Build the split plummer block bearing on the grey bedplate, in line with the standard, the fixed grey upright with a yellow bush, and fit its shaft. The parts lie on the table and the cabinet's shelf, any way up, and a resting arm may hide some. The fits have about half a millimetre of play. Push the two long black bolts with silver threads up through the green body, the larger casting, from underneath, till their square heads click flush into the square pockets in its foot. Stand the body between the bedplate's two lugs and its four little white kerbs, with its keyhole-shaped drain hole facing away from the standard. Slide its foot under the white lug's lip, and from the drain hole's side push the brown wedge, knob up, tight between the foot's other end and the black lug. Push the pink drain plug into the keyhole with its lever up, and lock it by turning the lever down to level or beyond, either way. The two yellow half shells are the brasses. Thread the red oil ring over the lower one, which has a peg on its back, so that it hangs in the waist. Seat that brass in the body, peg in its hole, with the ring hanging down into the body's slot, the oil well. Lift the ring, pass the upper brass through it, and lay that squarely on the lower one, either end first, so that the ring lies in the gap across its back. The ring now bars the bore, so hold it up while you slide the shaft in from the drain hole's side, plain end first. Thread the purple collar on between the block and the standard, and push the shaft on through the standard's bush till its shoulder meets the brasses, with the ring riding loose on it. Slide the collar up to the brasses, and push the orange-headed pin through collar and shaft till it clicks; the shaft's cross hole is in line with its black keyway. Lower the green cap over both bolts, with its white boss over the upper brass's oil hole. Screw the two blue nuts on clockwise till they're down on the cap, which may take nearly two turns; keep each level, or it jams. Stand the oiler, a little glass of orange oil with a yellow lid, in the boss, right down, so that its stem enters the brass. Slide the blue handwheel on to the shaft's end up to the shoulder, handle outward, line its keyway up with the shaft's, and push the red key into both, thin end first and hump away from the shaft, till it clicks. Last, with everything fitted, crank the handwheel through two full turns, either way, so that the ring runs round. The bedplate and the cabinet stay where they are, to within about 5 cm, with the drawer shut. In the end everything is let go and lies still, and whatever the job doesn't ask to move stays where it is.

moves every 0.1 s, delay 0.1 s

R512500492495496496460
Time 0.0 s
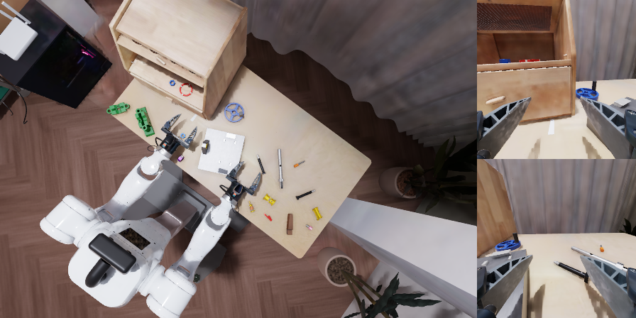C587 R517804254552516584585503447079e441777135 L445797307560509579580504440087e357776195

R525501484490491492460
R524499486493494493469
R523498487494495493488
R525501485491491492500
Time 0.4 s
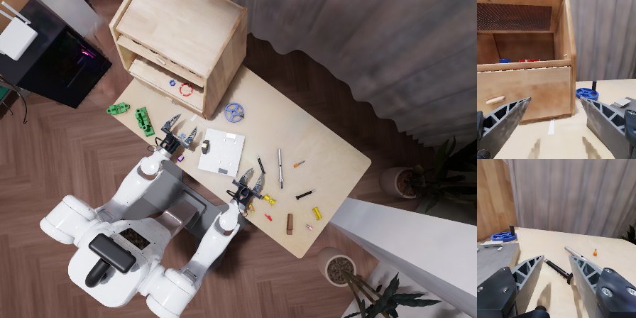C587 R525804250545520587589490456041e449776131 L445797307560509579580504440087e357776195

R523500486493494493500
R522500487493494493500
R525502484490491492500
R523500486492495493500
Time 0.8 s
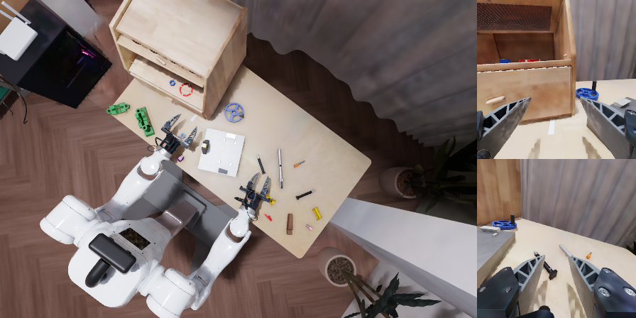C587 R536805243537527589592474469041e460773126 L445797307560509579580504440087e357776195

R521500488492495493500
R523502486490491491500
R530500483488490489500
R528501484488490489500
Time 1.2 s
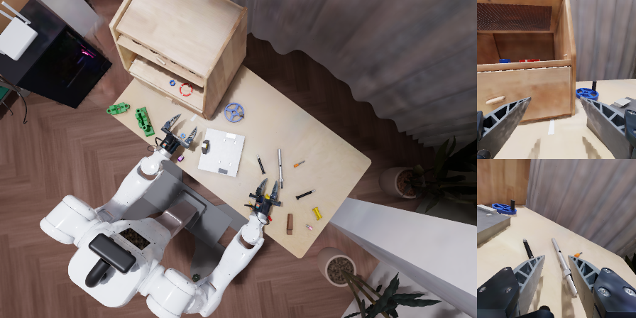C587 R545805237529536589590459487041e472768122 L445797307560509579580504440087e357776195

R525500487488490489500
R523501488488490490500
R520500490488489490500
R518502491488489489500
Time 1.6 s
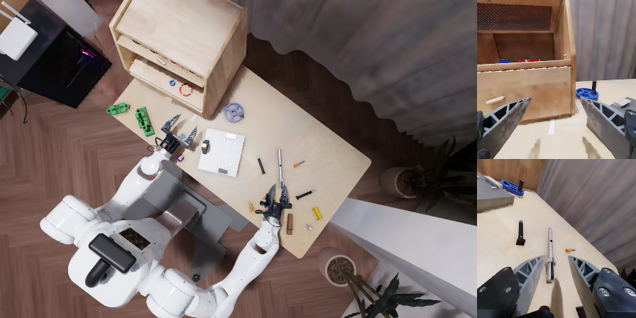C587 R553806232522547585583445509041e484761120 L445797307560509579580504440087e357776195

R515501493488490489500
R513502493488490490500
R512501495488489490500
R513502495488489490500
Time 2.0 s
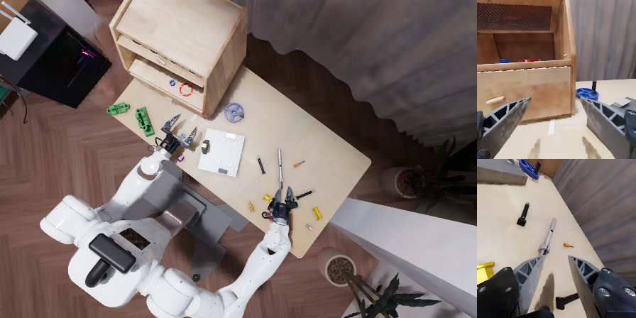C587 R559806230517559579571437532041e493755121 L445797307560509579580504440087e357776195

R512501496488490490500
R511501495488490489500
R510500496488489489500
R511501496488489490500
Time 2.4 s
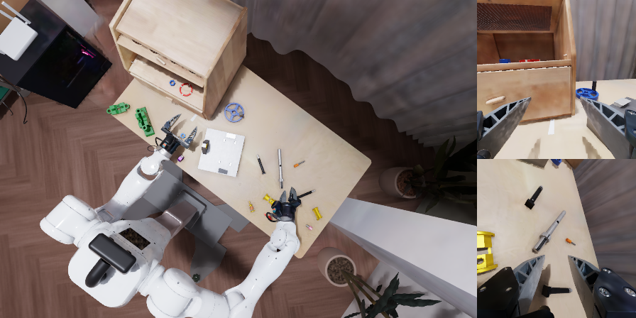C587 R563807228515570570554435554041e500749123 L445797307560509579580504440087e357776195

R511501497488490490500
R510501497488490490500
R509500498489489490500
R510500497489489490500
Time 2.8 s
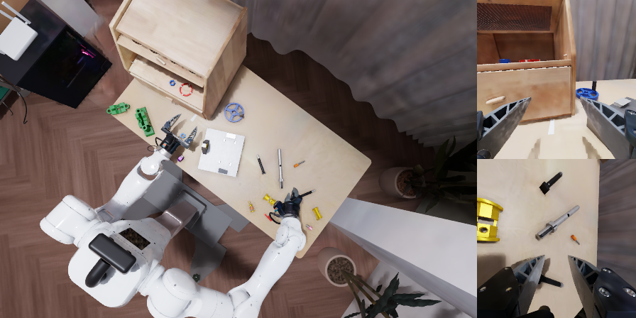C587 R566808227516578561537438570041e505746126 L445797307560509579580504440087e357776195

R510501497488490490500
R510500497488490489500
R509500498488489489500
R509500497488490490500
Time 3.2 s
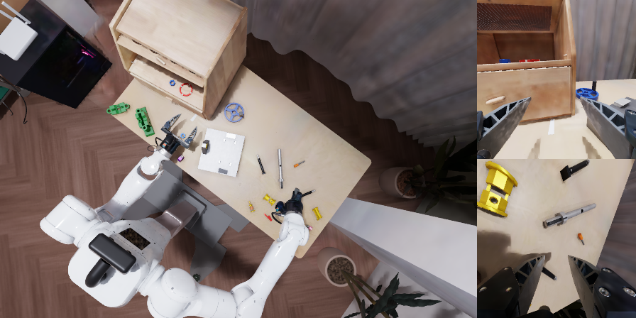C587 R570808225521586547513450586041e508743130 L445797307560509579580504440087e357776195

R509500498489490490500
R509500498489489490500
R509501497488490490500
R508501498488490490500
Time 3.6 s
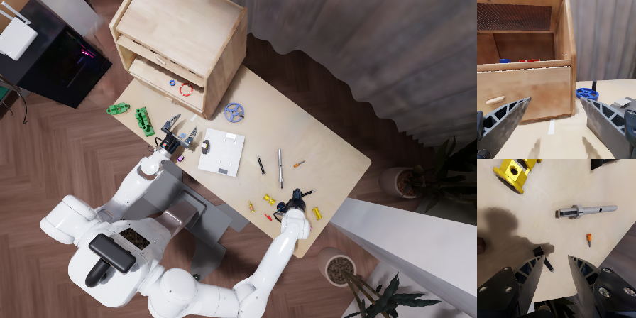C587 R575808223528589535492465593041e510742134 L445797307560509579580504440087e357776195

R507501499488489491500
R508500499489489490500
R508500499490491491500
R506501499490491492500
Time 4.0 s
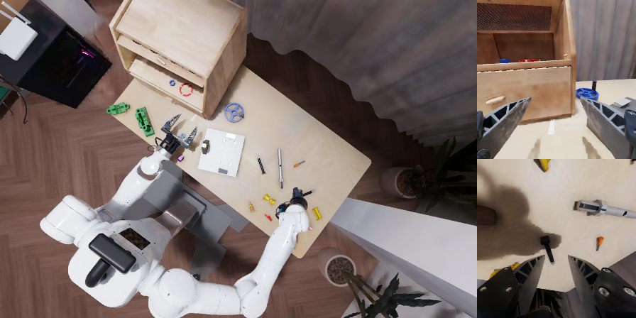C587 R578809222536590525474484595041e512742137 L445797307560509579580504440087e357776195

R505501500493493494500
R504501499493494494500
R506501499491492492500
R504501500493493494500
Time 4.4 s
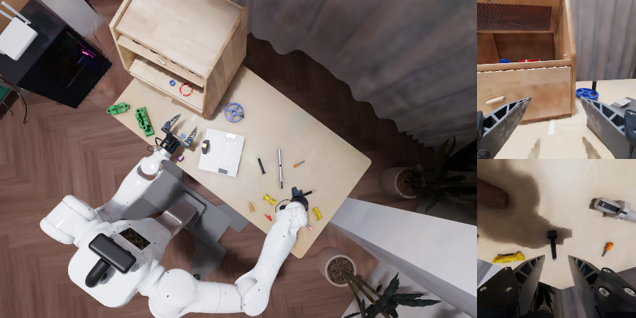C587 R580809221542588519464497593041e512741139 L445797307560509579580504440087e357776195

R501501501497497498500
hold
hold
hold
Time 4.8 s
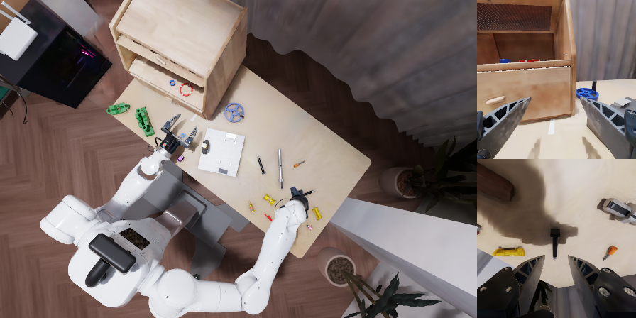C587 R581809221543588518462500592041e512742141 L445797307560509579580504440087e357776195

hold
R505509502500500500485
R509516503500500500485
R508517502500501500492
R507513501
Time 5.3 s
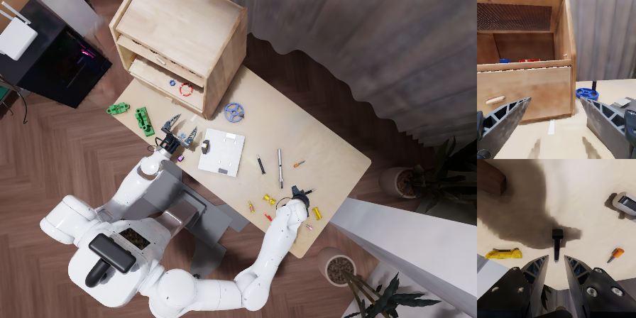C587 R584814222544588518462500592026e512743143 L445797307560509579580504440087e357776195

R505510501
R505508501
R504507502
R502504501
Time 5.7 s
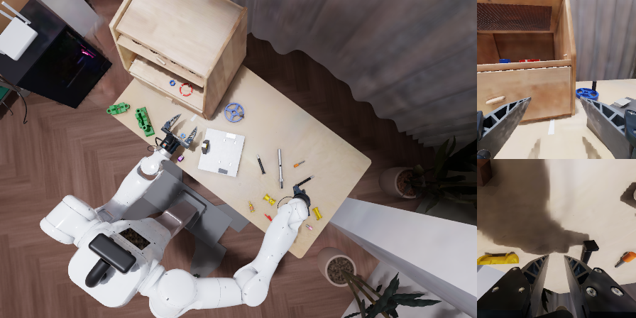C587 R586818223544588518462500593026e512744146 L445797307560509579580504440087e357776195

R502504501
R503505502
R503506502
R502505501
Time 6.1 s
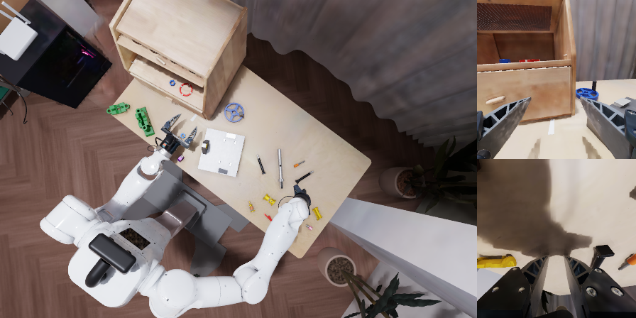C587 R587820223544588518462500593026e512745147 L445797307560509579580504440087e357776195

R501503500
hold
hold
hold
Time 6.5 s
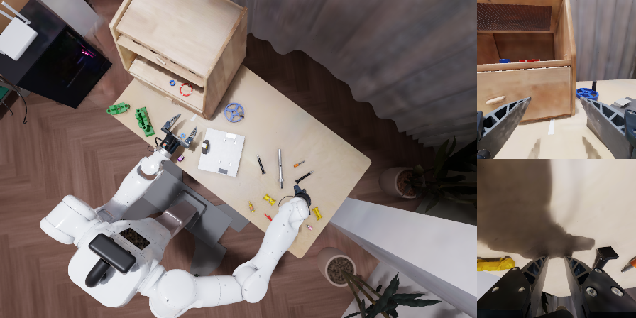C587 R587820223544588518462500593026e512745148 L445797307560509579580504440087e357776195

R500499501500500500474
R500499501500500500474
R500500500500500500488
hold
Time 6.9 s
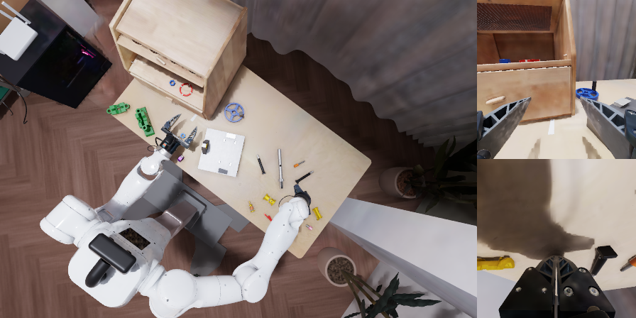C587 R587820223544588518462500593000e512745148 L445797307560509579580504440087e357776195

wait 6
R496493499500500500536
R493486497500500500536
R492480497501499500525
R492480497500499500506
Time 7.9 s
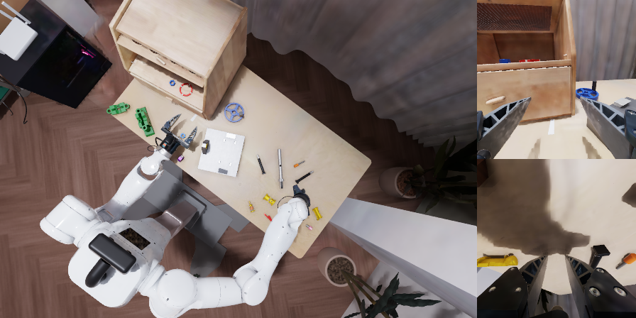C587 R584815222544588518462500592035e512743144 L445797307560509579580504440087e357776195

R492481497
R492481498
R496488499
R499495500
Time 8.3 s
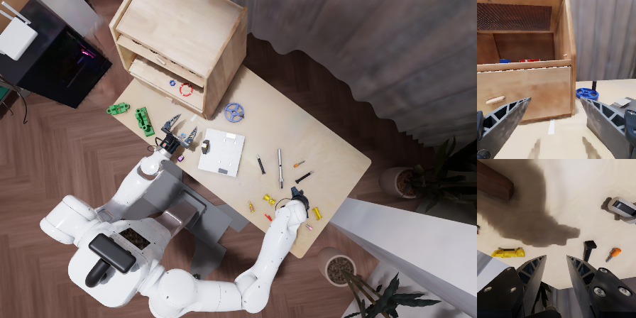C587 R581809221544588518461500592035e512742141 L445797307560509579580504440087e357776195

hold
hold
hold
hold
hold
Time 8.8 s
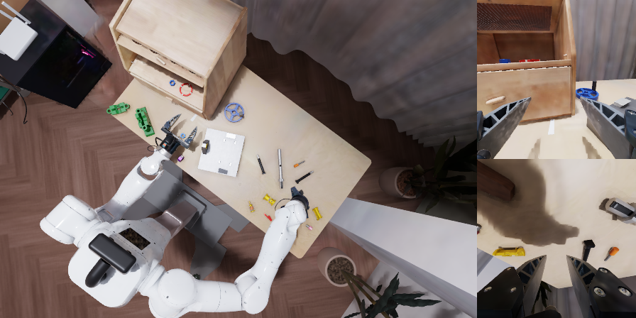C587 R581809221544588518461500592035e512742141 L445797307560509579580504440087e357776195

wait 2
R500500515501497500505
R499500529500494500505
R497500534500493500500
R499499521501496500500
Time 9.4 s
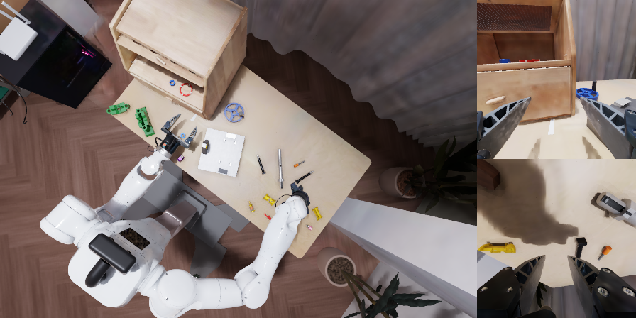C587 R581809231542588521455500589040e513743147 L445797307560509579580504440087e357776195

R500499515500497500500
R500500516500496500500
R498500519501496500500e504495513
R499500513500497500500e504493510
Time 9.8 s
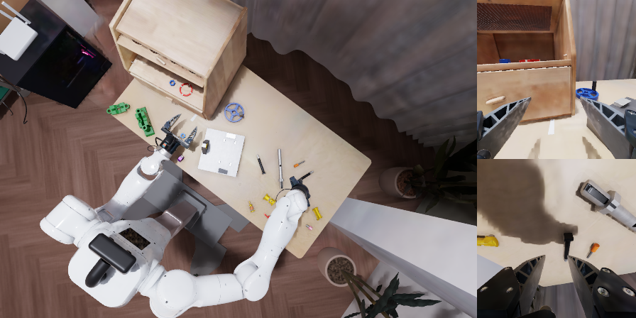C587 R581809237541588524451500587040e513743152 L445797307560509579580504440087e357776195

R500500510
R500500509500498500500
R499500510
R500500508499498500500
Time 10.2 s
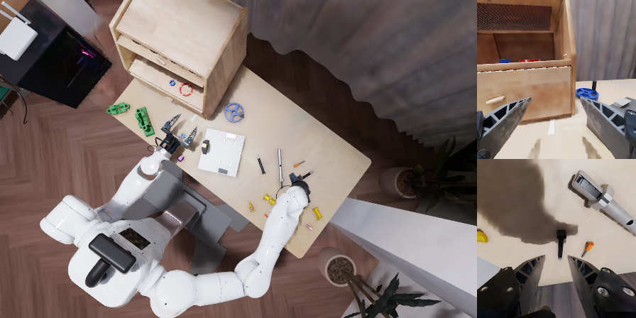C587 R581809240541588524449500586040e514742155 L445797307560509579580504440087e357776195

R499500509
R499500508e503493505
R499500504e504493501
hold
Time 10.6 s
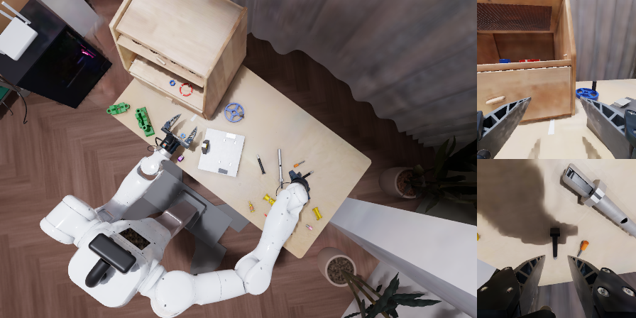C587 R580809242540588524448500585040e514741157 L445797307560509579580504440087e357776195

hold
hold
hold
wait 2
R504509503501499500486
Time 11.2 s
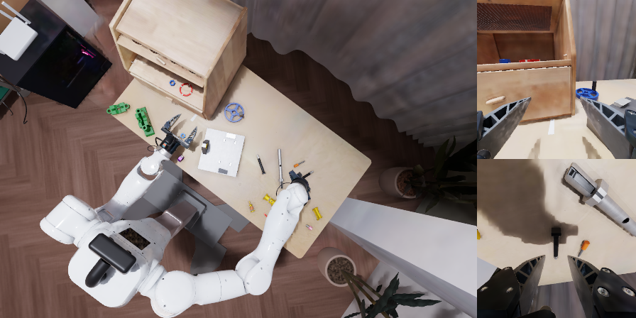C587 R581809242540588525447500585037e515740158 L445797307560509579580504440087e357776195

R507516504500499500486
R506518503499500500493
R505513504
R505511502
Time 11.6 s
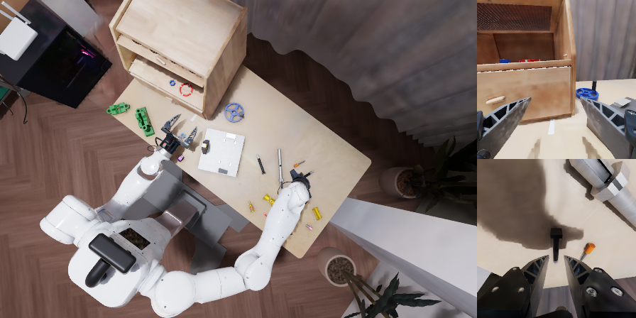C587 R583815244540588525447500585027e514741161 L445797307560509579580504440087e357776195

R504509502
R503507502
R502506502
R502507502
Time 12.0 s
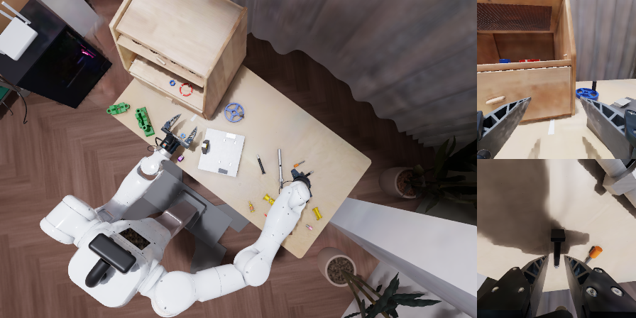C587 R585818244540588525447500585027e514741164 L445797307560509579580504440087e357776195

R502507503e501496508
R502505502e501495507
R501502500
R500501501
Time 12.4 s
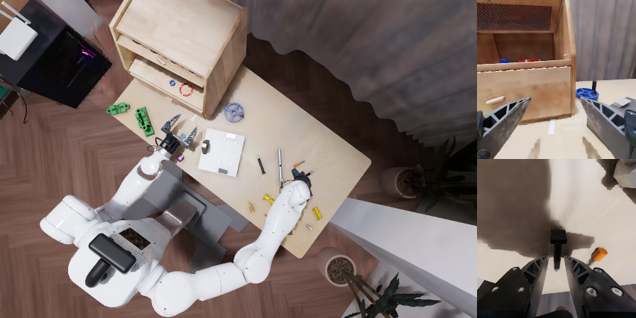C587 R586820245540588525447500585027e514740166 L445797307560509579580504440087e357776195

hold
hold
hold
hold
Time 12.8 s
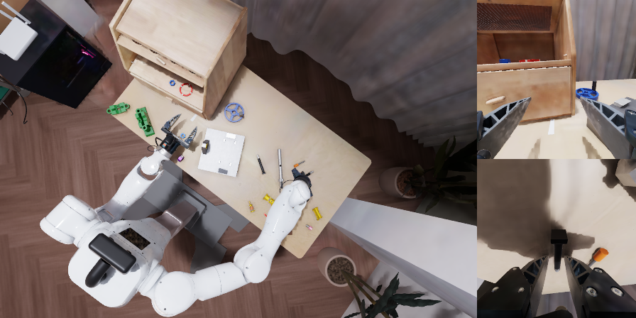C587 R586820245540588525447500585027e514740166 L445797307560509579580504440087e357776195

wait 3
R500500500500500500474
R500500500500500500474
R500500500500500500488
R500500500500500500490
